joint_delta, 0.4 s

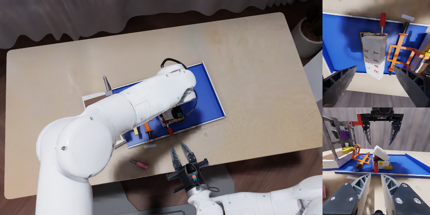R joints -59 -45 -18 -109 35 -26 -71, 330 -65 44, 94 25 -25, 26 -97 -1, 26. L joints -13 -97 45 -67 -13 -7 -53, 501 -40 114, 24 8 -97, -27 96 1, 85. Camera 172 15 999, 31 -4 -95, -14 -99 0

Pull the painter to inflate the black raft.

R492502508500499502503501 L491503496493496500495501
